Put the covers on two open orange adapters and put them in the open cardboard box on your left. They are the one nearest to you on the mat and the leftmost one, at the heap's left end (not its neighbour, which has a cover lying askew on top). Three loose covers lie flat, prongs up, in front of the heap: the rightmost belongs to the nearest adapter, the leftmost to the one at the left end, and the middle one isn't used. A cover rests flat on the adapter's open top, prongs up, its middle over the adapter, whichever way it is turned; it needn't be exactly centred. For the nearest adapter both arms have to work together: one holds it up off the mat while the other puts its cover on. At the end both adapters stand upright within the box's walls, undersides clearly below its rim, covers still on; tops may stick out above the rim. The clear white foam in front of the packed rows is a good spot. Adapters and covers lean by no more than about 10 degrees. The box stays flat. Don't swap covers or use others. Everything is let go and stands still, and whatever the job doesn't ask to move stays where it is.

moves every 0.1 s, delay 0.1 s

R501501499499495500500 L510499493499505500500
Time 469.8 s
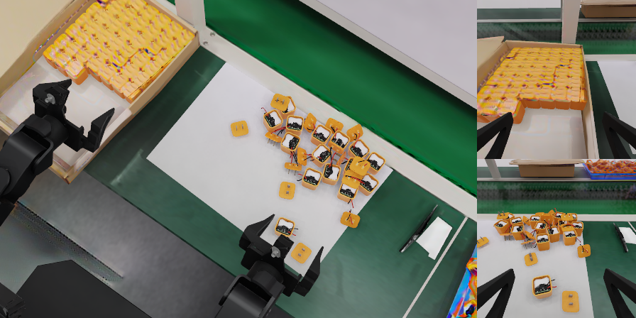C573 R527822317552538576583499444100e470818211 L432823383552539576582500443099e355818291

R502503498499491502500 L521498486498509501500
R509504493497483501491 L539495475498517501493
R512505492496477500491 L552490469499522501494
R521507488494477498487 L557487468500525502491
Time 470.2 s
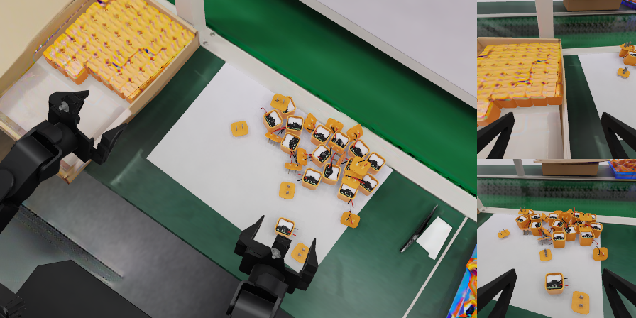C573 R524822318533539586593502464093e478815207 L443824375563543565572498431094e356818293

R521507490494476499493 L556488468500526503495
R519508492494475500488 L554495468500526504491
R520510492493476499493 L552502469500525505495
R518511493493475499488 L552510469500525506491
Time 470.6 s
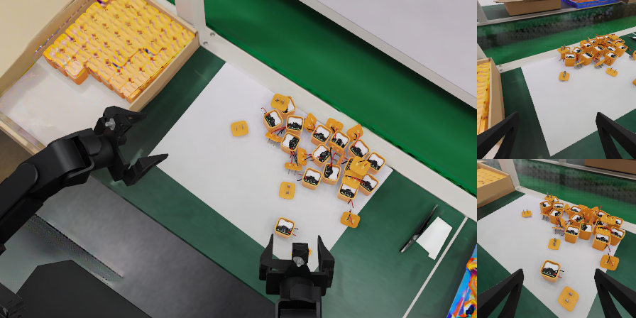C573 R527823315499545589600499502077e501804201 L467819360581545537543498410083e363818303

R517511493493475500493 L553513468500525506495
R520510493493476499489 L554515468499525506491
R520509493494476499493 L557515465498525506495
R520510493493476498488 L559516464499525506491
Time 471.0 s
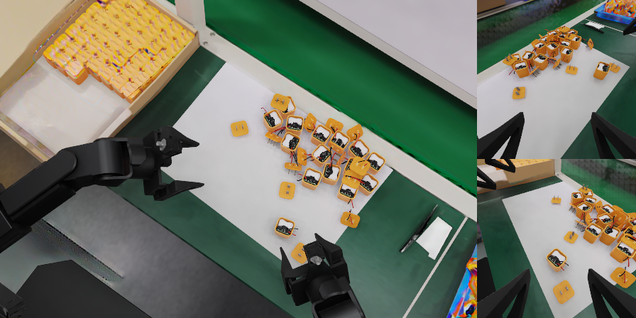C573 R528825313464550578590499543062e520791207 L486823347586551508508502400072e374814317

R520509493493477498493 L565512458498526504495
R518507495495479498489 L567510453497525503492
R515506499497479499494e534454541 L565512455498523503495
R502513504498485500494e526460536 L551517463498516503500
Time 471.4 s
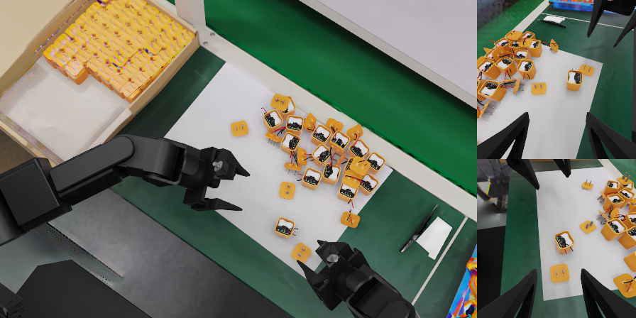C573 R532829310440556557569499573047e531781222 L507828335581556480475502403061e392807329

R500526500495489497500 L539523471499510504500
R499529496496496499500 L525520476499505502500e529486503
R497526499496500500500 L518519478498503502500e522489501
R494514506 L514512480499503501500
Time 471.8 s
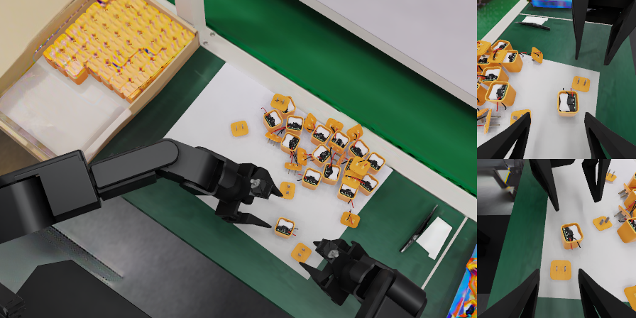C573 R533837310436560547559499581043e537771232 L519837327576558471464500407059e406800333

R492512506 L515504486
R495508503 L515496485
R498505501 L513494483499503499500
R498503501 L511494486499503499500
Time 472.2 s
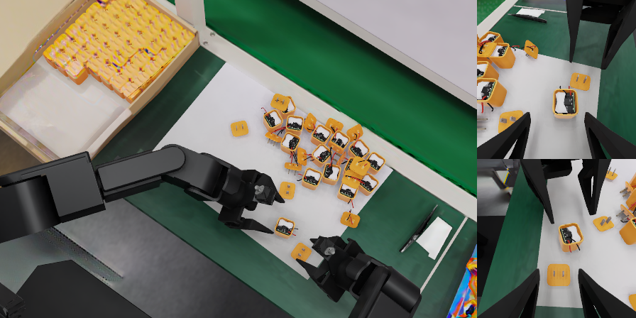C573 R532838312435560547558500581043e537772234 L520839327576559471465500407059e408799333

R498503501 L511493487
R498503502 L511492486
R498502502 L511493485
R498502502 L509494488
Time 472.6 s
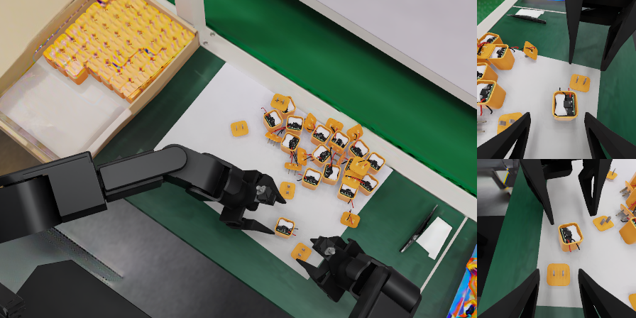C573 R532839312435560547558500581043e537772234 L521839326576558470464499407059e409798333

R498501501 L504497495
hold
hold
hold
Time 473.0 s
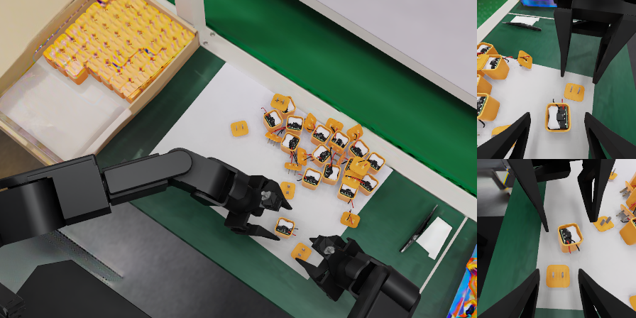C573 R532839312435560547558500581043e537773235 L523837324576557469462499407059e411798332

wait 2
R498506500 L500507500
R497511501 L500514499
R495515501499501501495 L500518498
R495516500499501500495 L501517496
R496514499499500500492 L503511496500501500495
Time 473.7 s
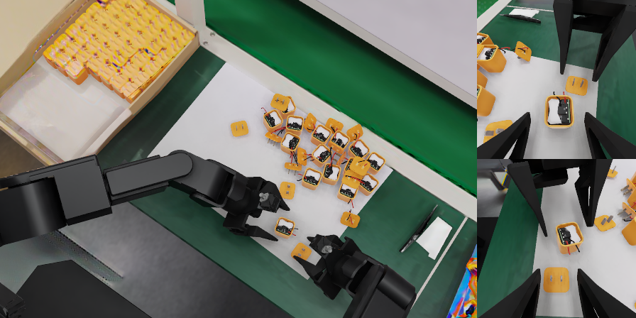C573 R530842314435559548559499580039e536774236 L522843324576558469462500407059e411798333

R498511499499500500492 L503508496500501500495e507493504
R499509500499500500492 L503506497500500500492e506493505
R499507500500500500492 L501506498500501500494
R500505499499500499494 L499505501
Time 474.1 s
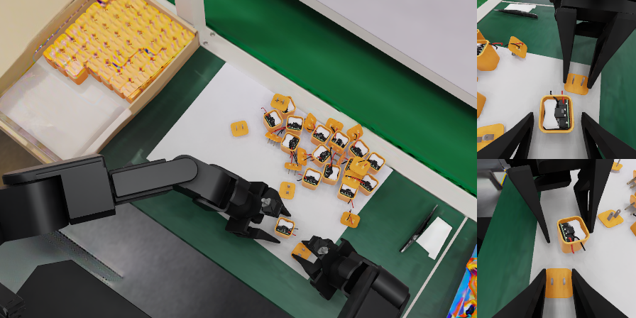C573 R529846314435559549560500580027e535775238 L523846323576557469462501408050e413796333

R501502499e502496503 L499503501
R500501499500500500492e502496502 L500500500499500500495
R503501497499499499495 L500499500499500500495
R506501496498499498492 L500499500500500500492
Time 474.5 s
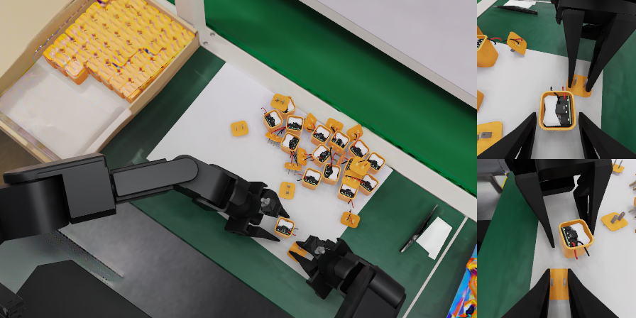C573 R527847314434557549560500580017e534775238 L522847324575558469462500408044e414795334

R506501496498500498494 L501498499500500500492
R505501496499501499495 L501498499499500500492
R505500497499501499495 L501498500499500499492
R505499499500500499495 L501499500500500499492
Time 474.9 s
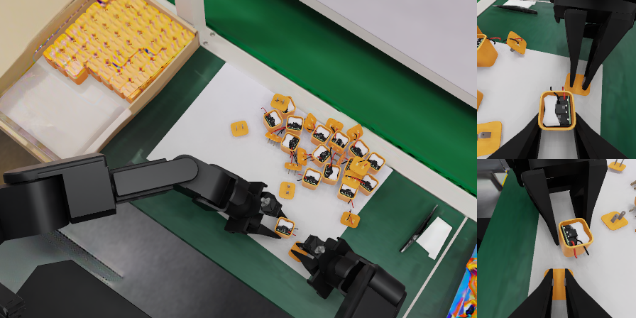C573 R528847314434558548559500581013e535775239 L523847323575558468462500408032e414795334

R504499499500500499495 L500500500500500500492
R503500498499500499506 L499501500500500501495
R502501498 L500500500500500500495
R503489499 L500495500500500500506
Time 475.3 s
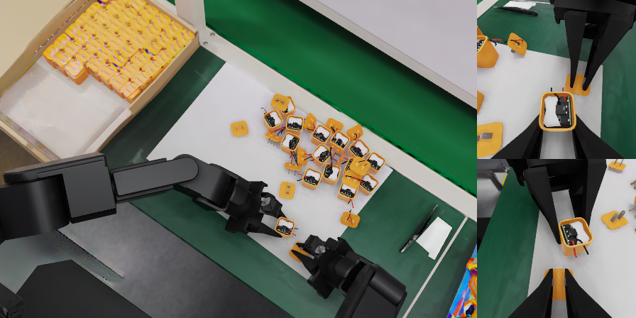C573 R528847314434558548559500581013e535775238 L523847323575558468462500408030e414795334

R502478499 L500489500
R501459501502507500500 L497481502
R496444506504515500500 L494476504
R488448507506519500500 L489480512
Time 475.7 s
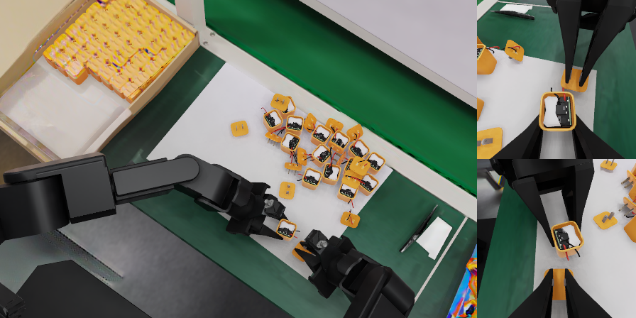C573 R529839314440562550566503575013e535776232 L524842321574559467460500408030e414795334

R484458507506522500500e482520449 L483488517
R480469507504517500500e489509462 L476501520
R475473506504509498500 L475507520
R479478509504507499500 L477509521500497502500e477501513
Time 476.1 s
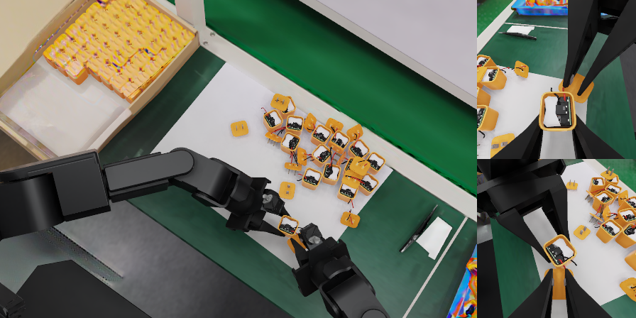C573 R527828316459562567586502551013e528784214 L523833322576556466459501409030e411796335

R479480507505504500500 L478508520500497502500e479500514
R484484507505503500500 L479511519503498502500
R486487506504502500500 L481509518502498502500
R488489505503500501500 L483510517502498502500
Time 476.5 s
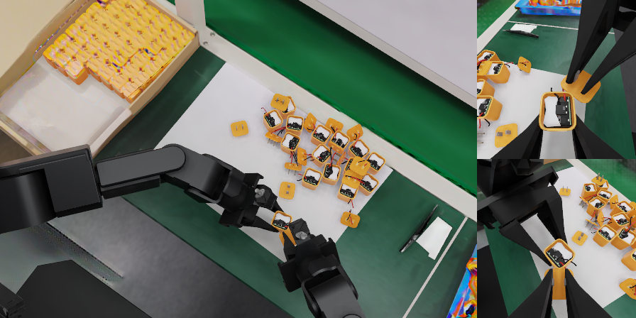C573 R523825318466562571590500543013e526786210 L520833323576555467460500408030e408796337

R488490505504499502500 L484511517501498502500
R491491505504499501500 L484512516501498503500
R491492504503499501500 L484512516501498503500
R491491505503499501500 L484512516501498503500
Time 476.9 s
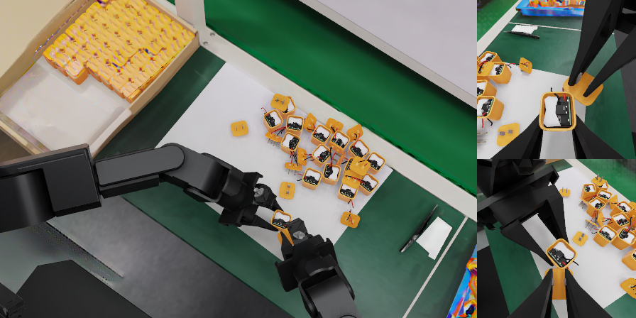C573 R522824317467562571591500542013e525786210 L520832323577555467460500408030e407796337

R491492505504499501500 L484512517501498502500
R494494503503499501500 L487512514501498502500
R499498500 L492508507
L497503501
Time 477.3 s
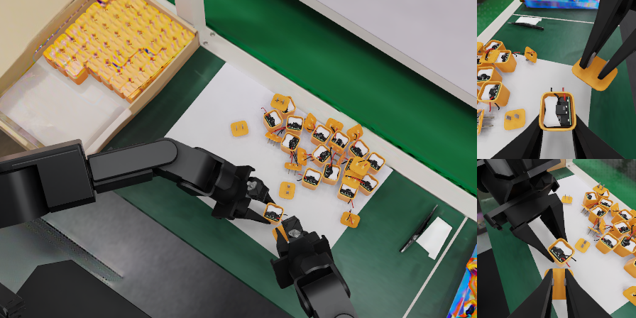C573 R520823319466559573590500543013e525787210 L517835327576557469462500408030e405797339

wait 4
R497500508
R493501516
R487501525
R486499530
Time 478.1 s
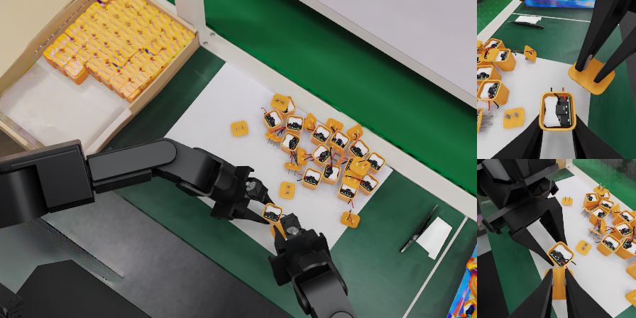C573 R518823321465559573590500543013e524789212 L516835327576557469462500408030e404797339

R492501524
R497505515
R502509507
R502509505
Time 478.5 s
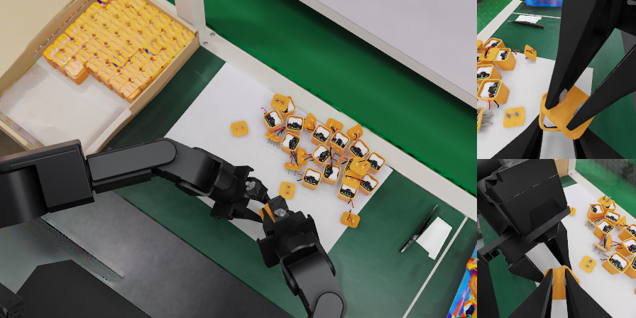C573 R514823328465558573590500543013e522792218 L516835328576557469462500408030e404797339

R502508505
R502508504
R502509504
R502509503
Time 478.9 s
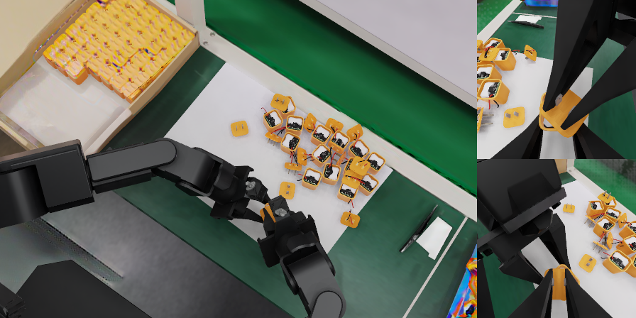C573 R515825328466558574590500543013e522792218 L516835328576557469462500408030e404797339

R500507503
R500505503
R500504503
R500504503
R500504503
R500504503
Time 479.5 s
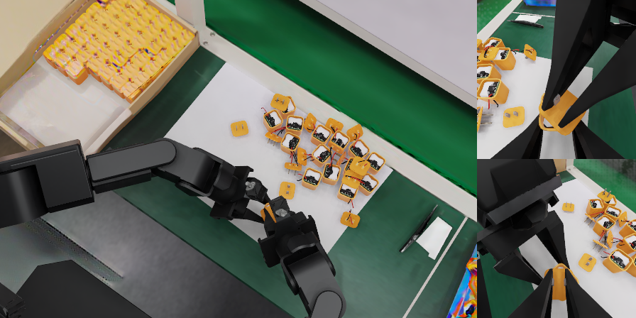C573 R515826329466558574591500542013e522792219 L516835328576557469462500408030e404797339

R500503502
hold
L502499499
L502499500
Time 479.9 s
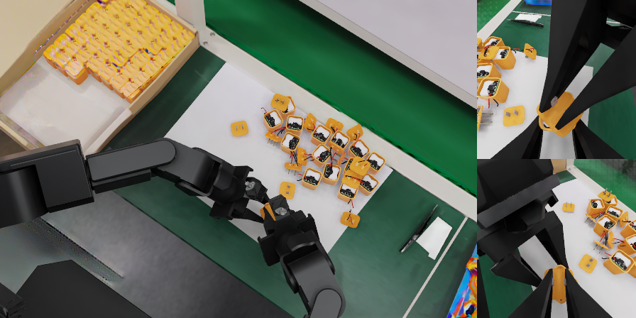C573 R515827329465558574590500543013e522792219 L516835328576557469462500408030e404797339

L501498499
L501499500
hold
L501499499
L501499499
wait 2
R500499500
R500497500
R500498500500500500522
R500498499500500500522
R499497500500500501515
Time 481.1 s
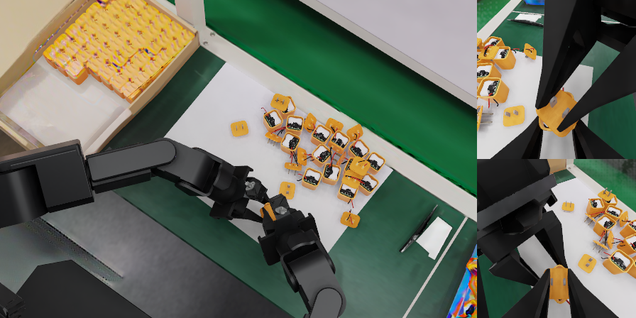C573 R515827330466559573590500543026e522792220 L516835328576557469462500408030e404797339

R499497500
R499498500
R499498500
R499498500
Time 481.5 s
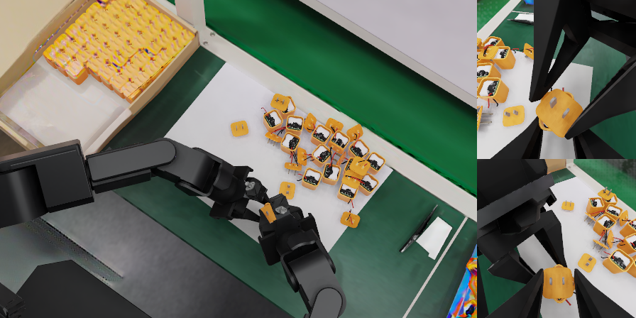C573 R515827329466559573590500543034e522792220 L516835328576557469462500408030e404797339

R501493497
R502488495
R508481483501500499508
R513475472502499498508
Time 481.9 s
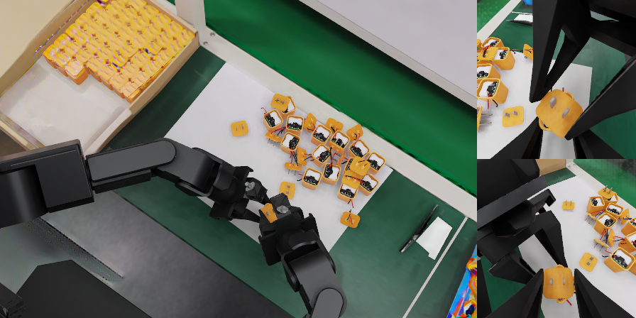C573 R515826329465559572591502542035e523791218 L516835327576557468461500408030e404797339

R517475467501499497521
R516483467499500498516
R509486476500500499518 L492498506500498501500
R506487481501500498510 L483495512500495501500e478505504
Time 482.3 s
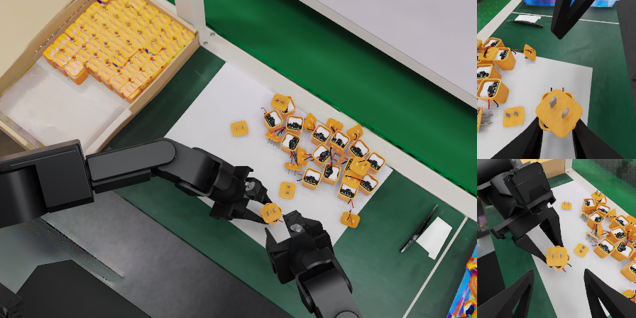C573 R520818319465559573590501543057e526786210 L516835328576558469462501408030e402797339

R505491486500500499511 L465489523499490499500
R504492487500500499506 L446491539501486500500
R503495491 L436491546501484500500
R501497493 L438485543501485500500
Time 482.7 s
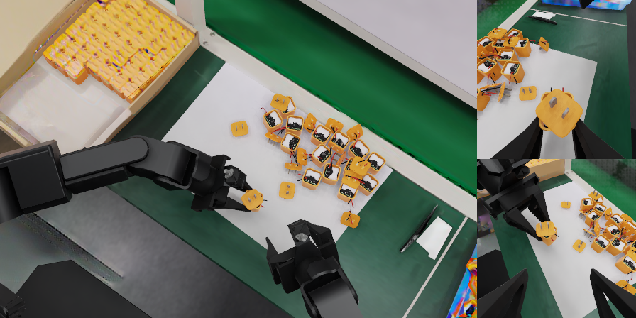C573 R522815316466559573591500542069e527784206 L501831337579558481478499403030e387801338

R500498495 L443478539501485499500
R501498495 L443477540502485498500
R500498495 L440481540501485499500
R501498495 L438485541501484500500
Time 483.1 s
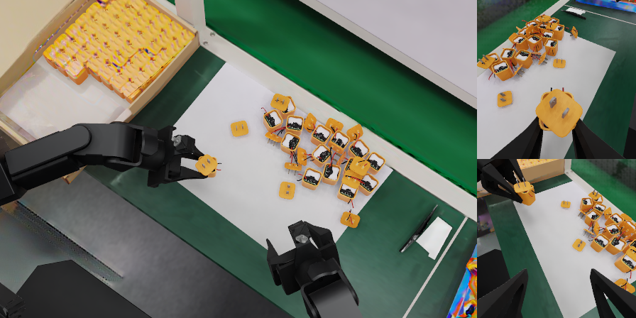C573 R522815315465559573590500543069e527783206 L484825349582557495495499400030e369804337

R501499496 L438486541502484500500
R501499498 L439488540502485501500
L438492541502485501500
L437494541501485501500e454490487
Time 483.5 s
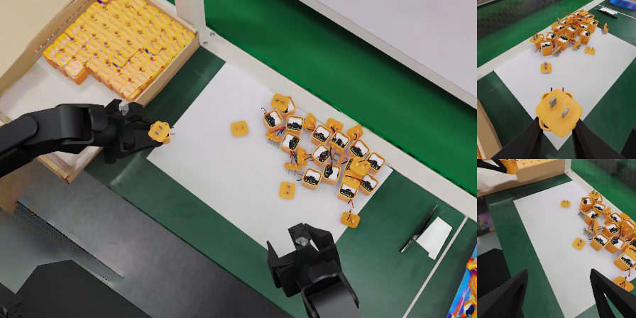C573 R522814314466559573590500543069e527783205 L463820364581557513517499401030e350802334

L436499540501484502500e456490485
L438502540501484501500
L448512533501488501500
L456521529501490502500
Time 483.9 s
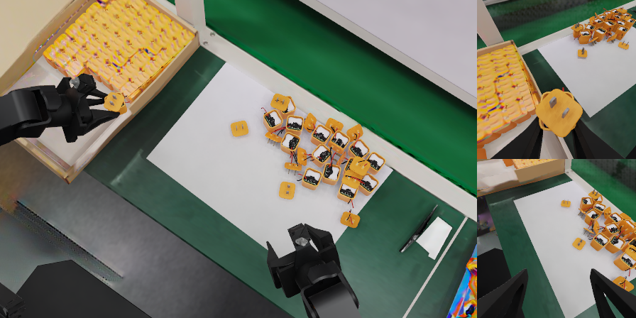C573 R522814314466559573590500543069e527783205 L442820377578556529536498407030e336800328

L472535518500494503500
L480543511500496504500
L486541507500498504500
L492536501499499504500
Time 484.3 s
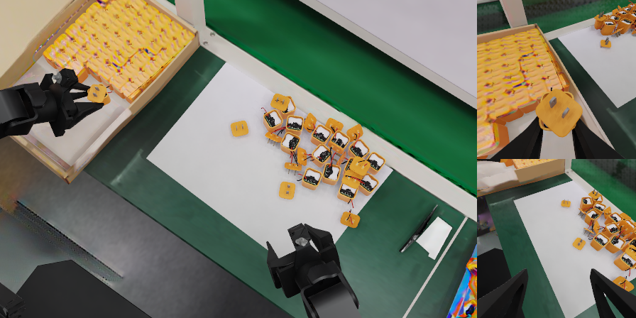C573 R522814314466559573590500543069e527783205 L434830384576554536543500410030e332799326

L496528497498500503500
L498520496
L499516496
L500516495
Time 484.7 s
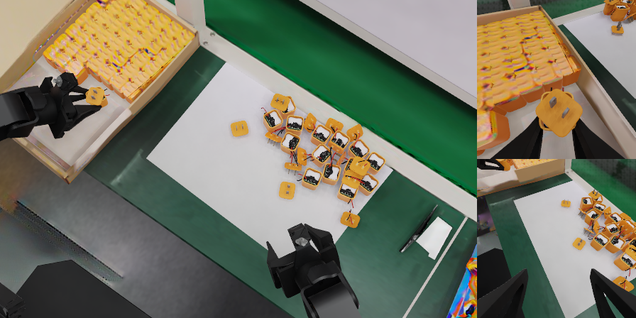C573 R522814314466559573590500543069e527783205 L432837386574556537544501410030e332799326

L501513495
L502510494
L503507494
L503506494
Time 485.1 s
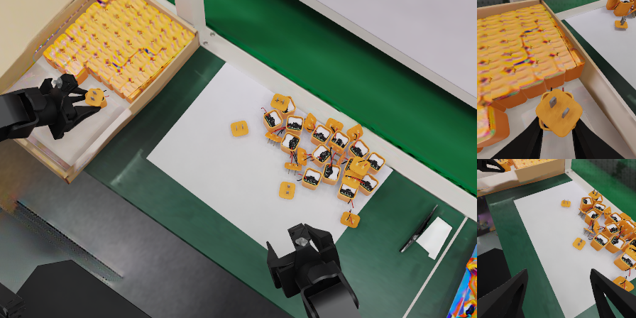C573 R522814314466559573590500543069e527783205 L431839386573557537544501410030e332799326

L503506494
L503505495
L503504496
L504502496
L504501496
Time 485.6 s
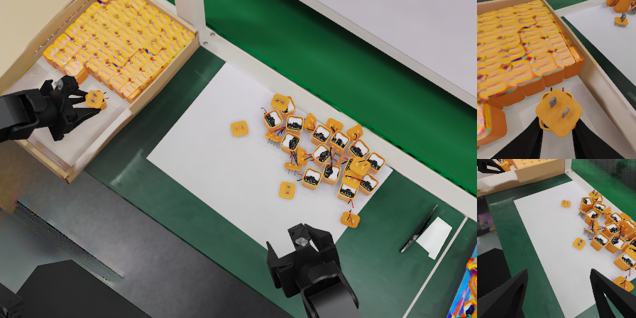C573 R522814314466559573590500543069e527783205 L431840385573558537544501410030e332799326

L503500497
hold
hold
hold
L501499500500500500535
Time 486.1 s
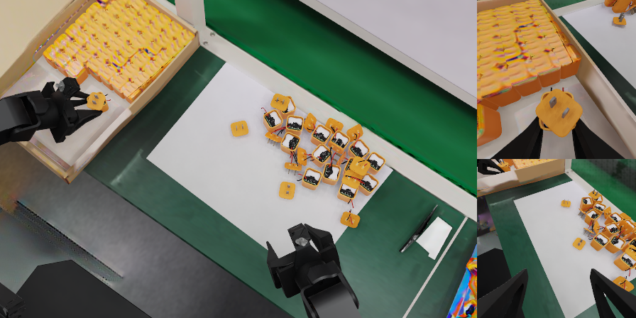C573 R522814314466559573590500543069e527783205 L432841384573557536544500410030e332799325

L501500500500500500535
L501499500500500500524
L500500500500500500506
hold
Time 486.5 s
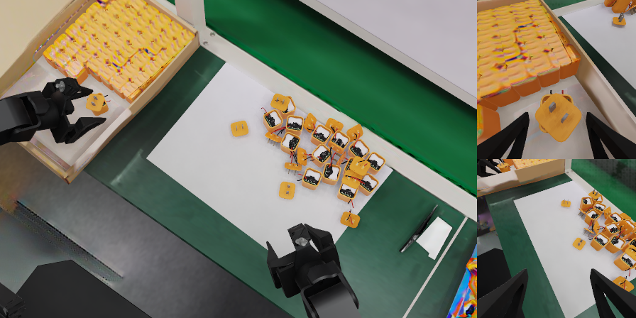C573 R522814314466559573590500543069e527783205 L432841384574557536544500410063e333800325

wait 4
L499492500
L497485499
L494470498
L489460499
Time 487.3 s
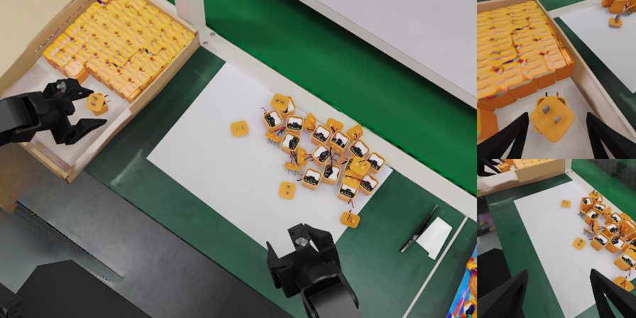C573 R522814314466559573590500543069e527783205 L433839382574558534543499410063e332800325

L494446503502500500500
L501437506503501502500
L525452507504504504495
L546467511505505504495
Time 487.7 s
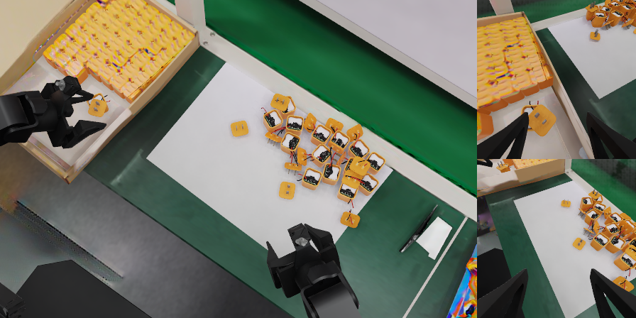C573 R522814314466559573590500543069e527783205 L436825377573561530542495409063e334800325

L562486505502506506492
L569500493497506505494
L571506490496507505493
L566505497497505506500
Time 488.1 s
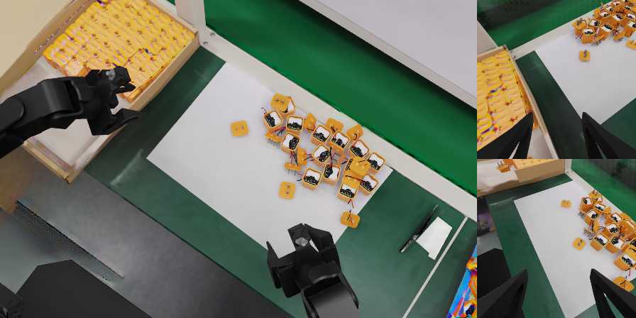C573 R522814314466559573590500543069e527783205 L458819377570567526534500406052e353801336

L564511500498504507494
L564517497497505507500
L558529496497505508495
L551536499498504508500
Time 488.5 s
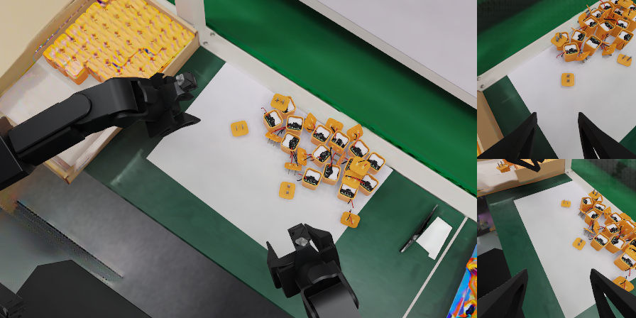C573 R522814314466559573590500543069e527783205 L484823375566572519527500404045e377800342

L536537501498502506500
L524535502498500504500
L512528504499499503500
L507522504499499503500
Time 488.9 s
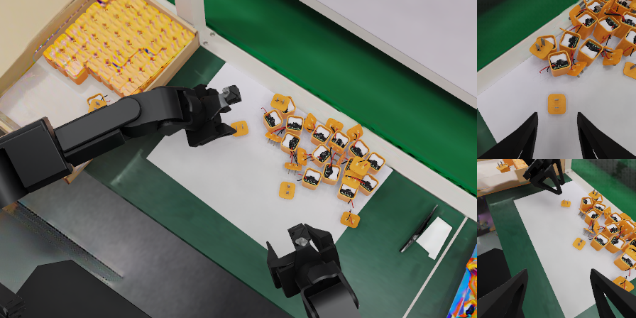C573 R522814314466559573590500543069e527783205 L498835374563576515523500403043e393797343

L506512503
L507507504
L504502503
L502500503e504500498
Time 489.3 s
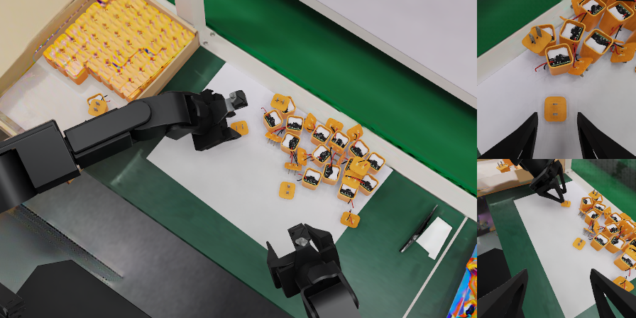C573 R522814314466559573590500543069e527783205 L500841374562577515524499403043e396796343

L501498504
L502498502
L500498504
L499499505
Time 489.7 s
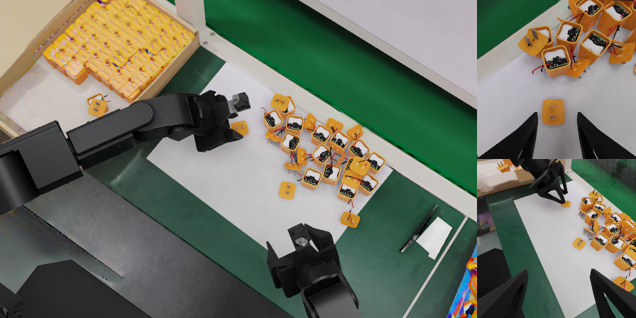C573 R522814314466559573590500543069e527783205 L501841373562577515522501403043e397796342

L499500504
L499500502
L500498501
L501498501
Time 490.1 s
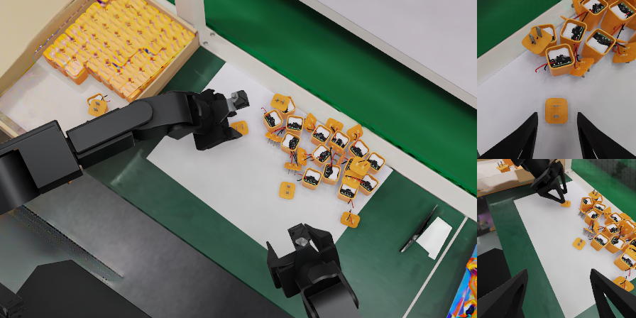C573 R522814314466559573590500543069e527783205 L501841374562577515523500403043e397796342

L501498501
L501498501
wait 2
L504504501500500499495
L506510502500500499495
L506515501500500501492
L504516500500500502493
L503513499500500502492
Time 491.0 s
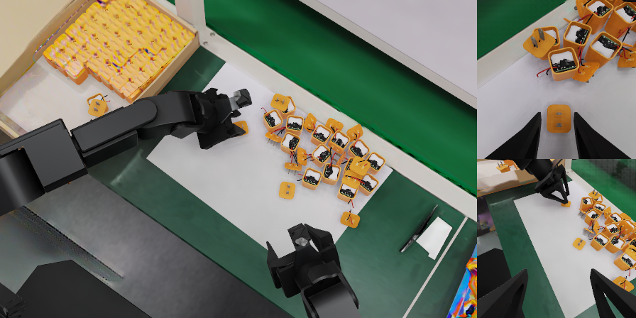C573 R522814314466559573590500543069e527783205 L503843375563576515524499403033e399795342

L502512499501500502492
L501508498501501501492
L500506496
L500504497
